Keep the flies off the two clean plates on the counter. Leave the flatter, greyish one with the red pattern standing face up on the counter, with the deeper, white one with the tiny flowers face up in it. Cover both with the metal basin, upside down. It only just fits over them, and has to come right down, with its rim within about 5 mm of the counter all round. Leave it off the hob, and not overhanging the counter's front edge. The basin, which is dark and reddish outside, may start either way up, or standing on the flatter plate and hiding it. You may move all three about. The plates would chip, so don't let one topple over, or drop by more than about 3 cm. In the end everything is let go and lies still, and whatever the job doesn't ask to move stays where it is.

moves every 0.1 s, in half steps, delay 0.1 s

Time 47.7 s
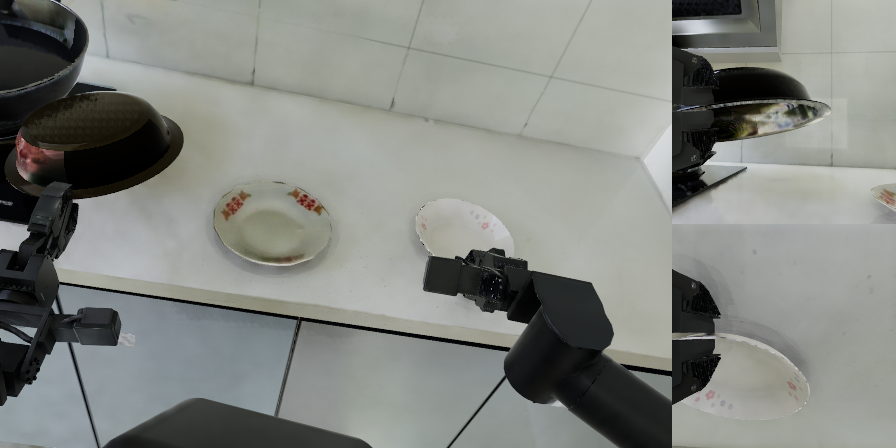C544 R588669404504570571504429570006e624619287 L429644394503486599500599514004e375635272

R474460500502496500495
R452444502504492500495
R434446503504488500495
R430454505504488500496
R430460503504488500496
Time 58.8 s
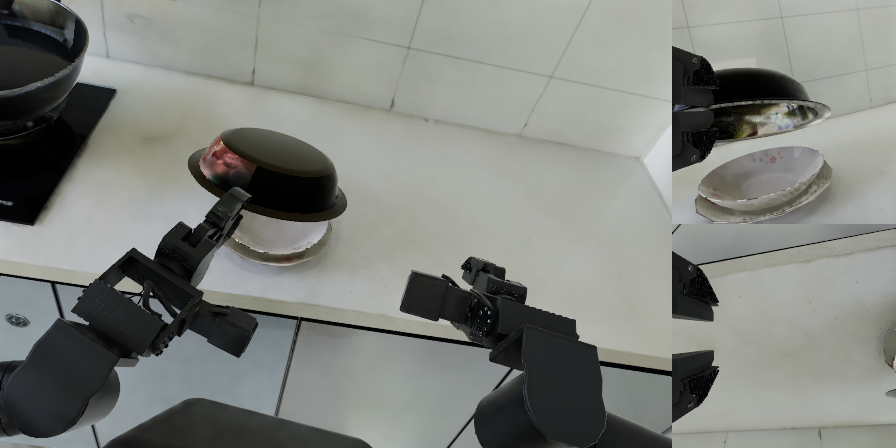C544 R575654382507566575514425564027e625620284 L490638396538511592478597498004e394645301

R510486501504502500500 L512500501
R510486501 L514500501498502502496
R504486504 L510500499
R498486504
R496486504
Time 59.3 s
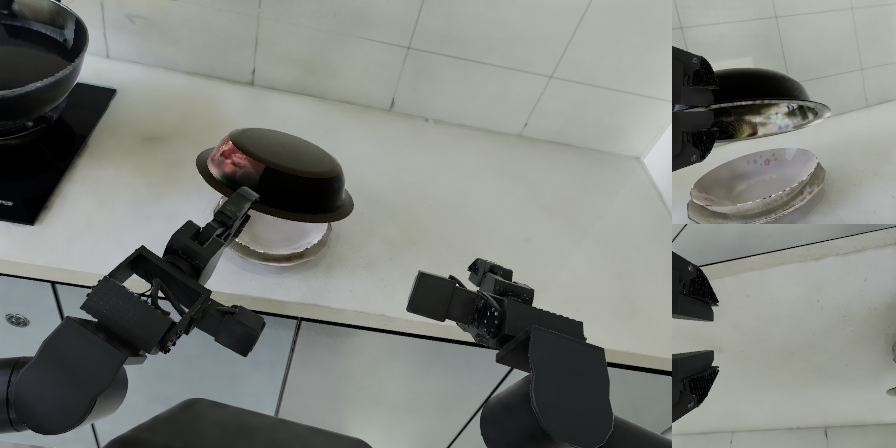C544 R578654382508566575515425564027e626620283 L492638396538512592477597497004e396645302

R496486504
R496488504
R496488504
R498490504
R500492502
R500496502
hold
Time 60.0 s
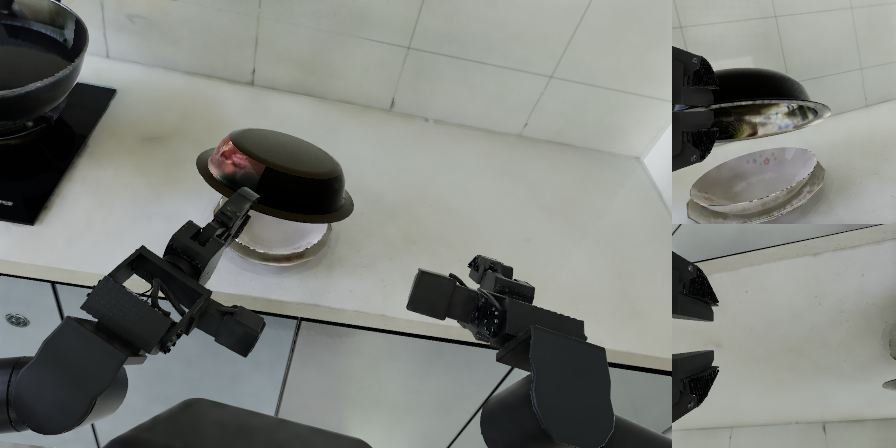C544 R577652382508564576515424563027e626620283 L492638396539512591476597497004e396645302

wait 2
L502512498
L502524496
L504548496502500498496
L502564496
L500574494496500496509
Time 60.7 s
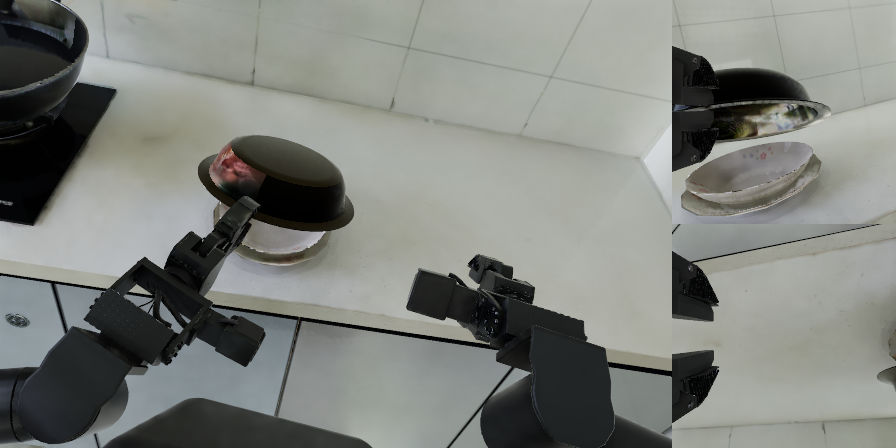C544 R577652382507564576515424563027e626620283 L493645395539510591477597499004e396648300

L498572494492500495500
L497566492481498489514
L495562490473496488505
L496534494483496491500
L496530494482496497504
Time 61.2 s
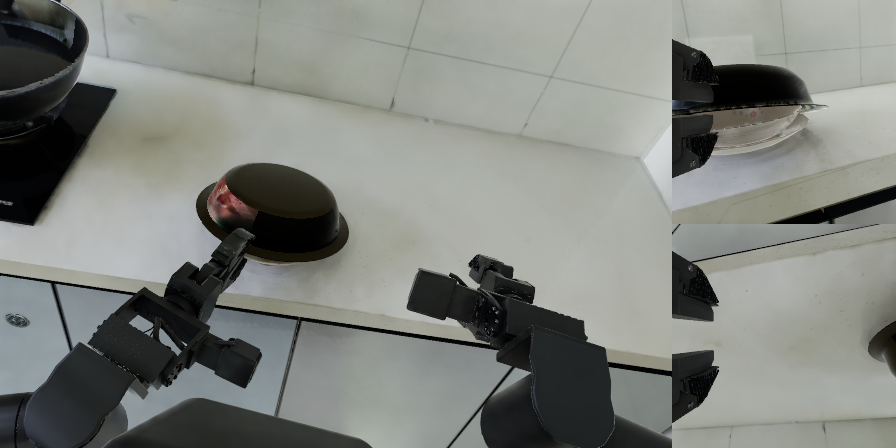C544 R577652382508564576515424563027e626620283 L492659393539519590485598486011e397652298

L497536492474496498500
L500526494480498498500
L498518496482498501500
L498522496478498506500
L500514498480498506500
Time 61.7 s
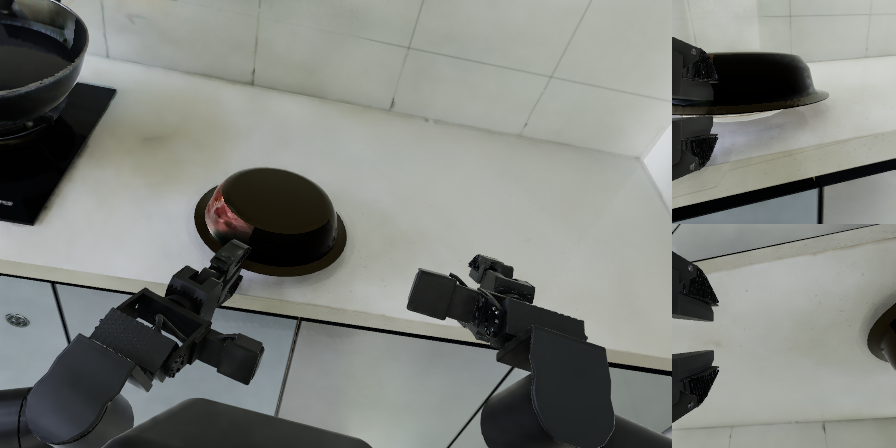C544 R577652382508564576515424563027e626620283 L491666392536537585484593466015e398652299

L500512500486500503500
L498514500484500505505
L496516498481498508505
L498510500481498508500
L500512498482500505500
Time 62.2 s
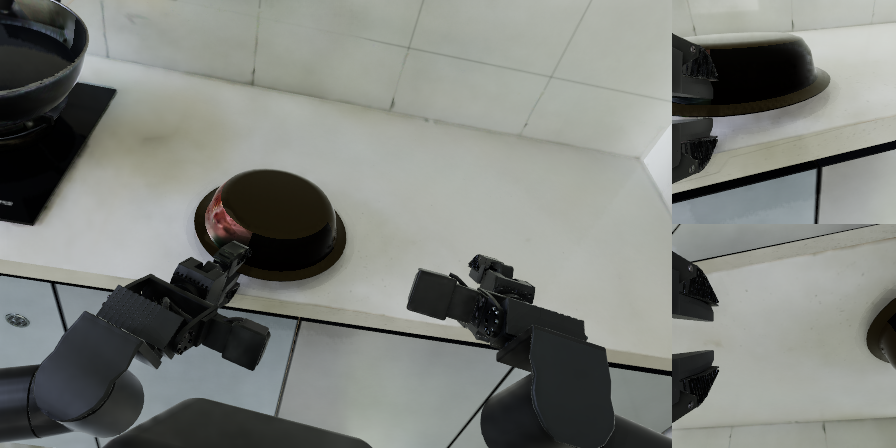C544 R577652382508564576515424563027e626620283 L491669391533552579479585452020e400649304

L500510498486500505500
L500508498492500503500
L500506500
L498506500
L498506498
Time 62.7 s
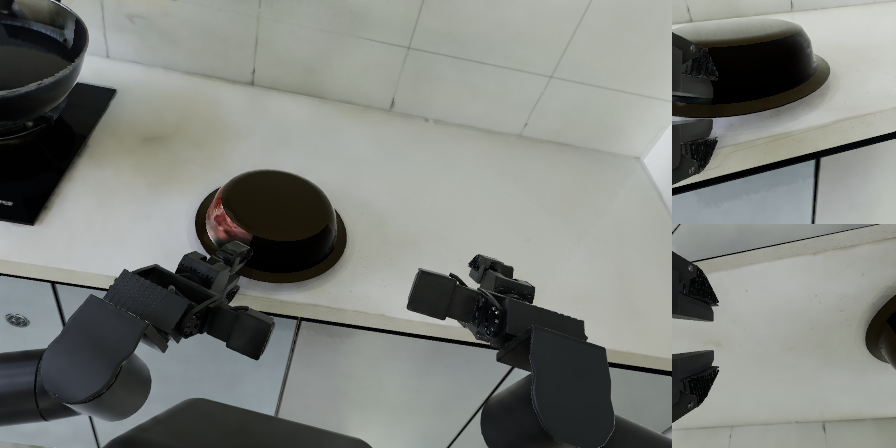C544 R577652382508564576515424563027e626620283 L491670391533557576478582448020e401647306

L498506498
L498506498
L498506498
L498506498
L498504498
L500504498
L500504500
L500504500
L500504500
L498502496
L497500492
L493492483
L490486477
L487474467502500500508
L485468461502500500508
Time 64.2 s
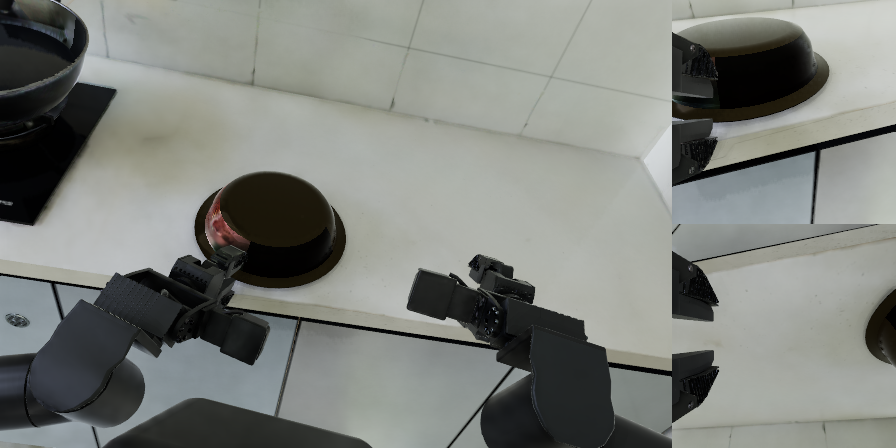C544 R577652382508564576515424563027e626620283 L489669386532558575478581446021e399646305

L492474475502502500506
L492478481504502500514
L490476477504500500513
L490478477502500500510
L495480482
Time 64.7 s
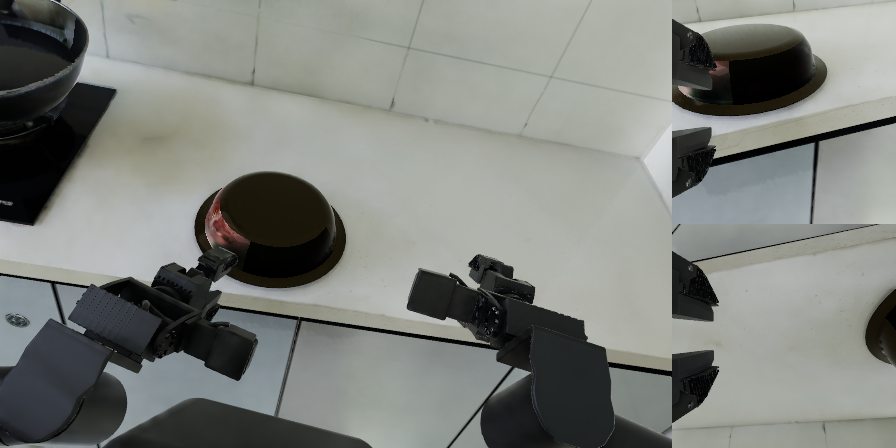C544 R577652382508564576515424563027e626620283 L486665379532559574477581446038e395644303

L495480486
L497484490
L497486492504500500505
L497486492504500500505
L497486492
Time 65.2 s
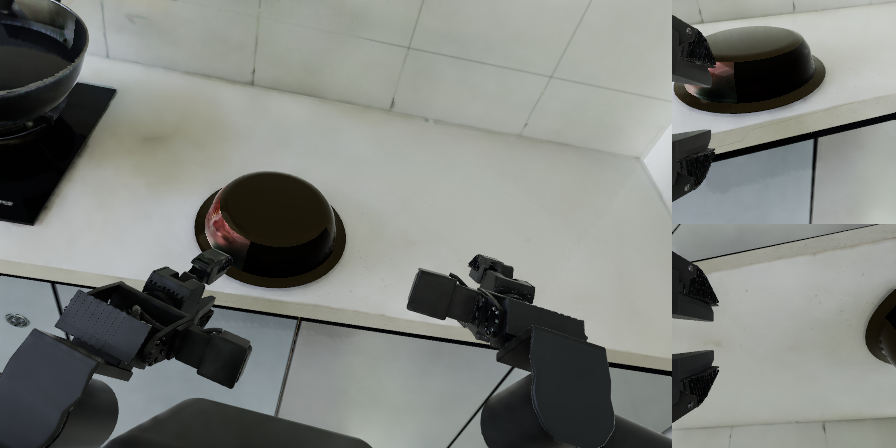C544 R577652382508564576515424563027e626620283 L485663376532558575477581446042e394643302

L497486492
L497486492
L500488496
L500492500
L500492502
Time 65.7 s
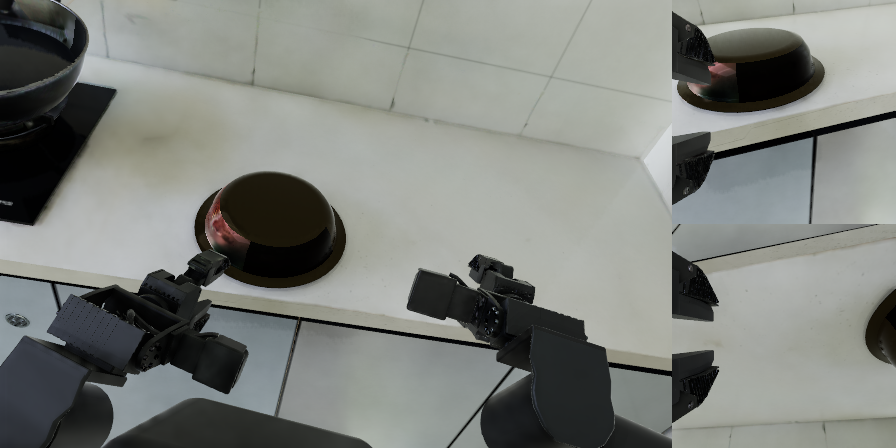C544 R577652382508564576515424563027e626620283 L484662375532558575477581446044e393642301

L502492502
L502492502
L502492502
L502492502
L502494502
L502496502
hold
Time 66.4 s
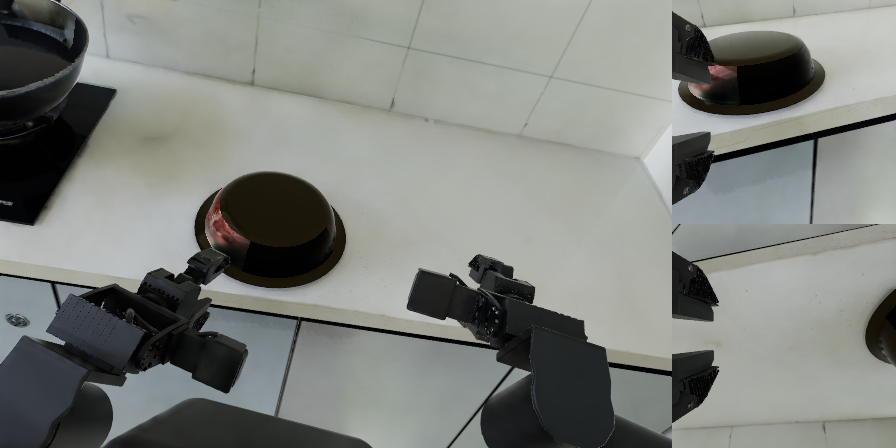C544 R577652382508564576515424563027e626620283 L484661375532557575477582447044e393642301

hold
hold
hold
hold
hold
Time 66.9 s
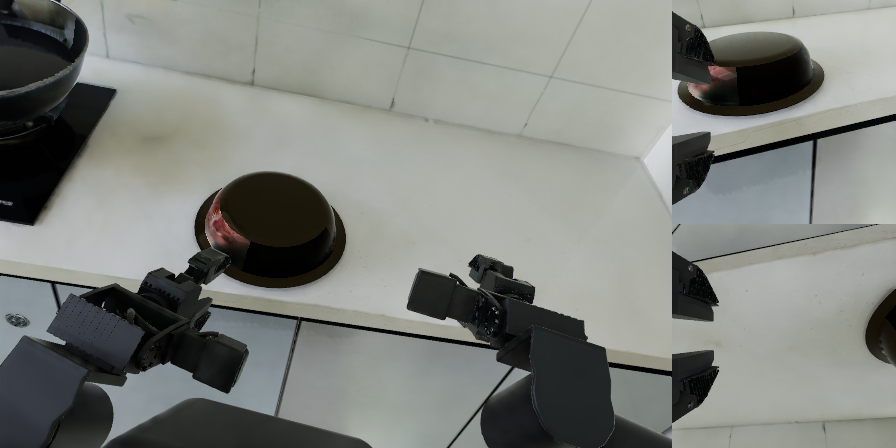C544 R577652382508564576515424563027e626620283 L484661375532557575477582447044e393642301

hold
hold
hold
hold
hold
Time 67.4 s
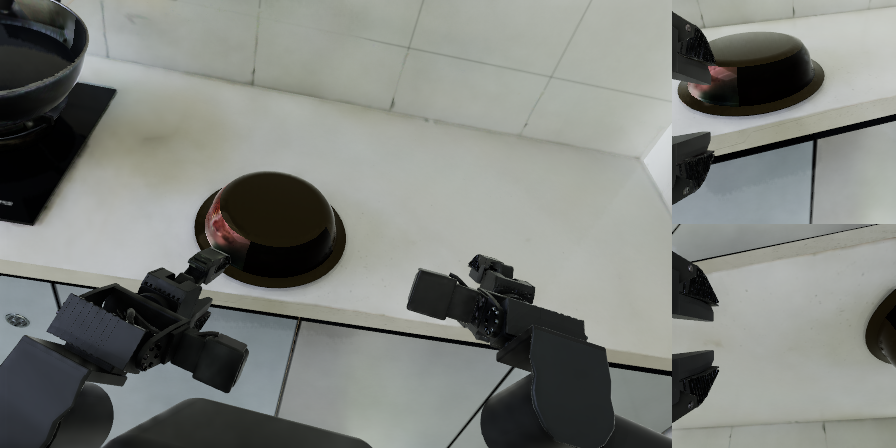C544 R577652382508564576515424563027e626620283 L484661375532557575477582447044e393642301

hold
hold
hold
hold
hold
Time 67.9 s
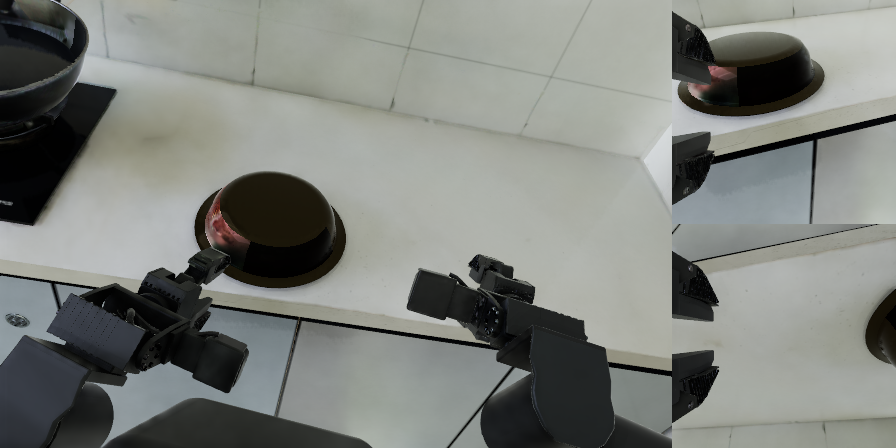C544 R577652382508564576515424563027e626620283 L484661375532557575477582447044e393642301

done
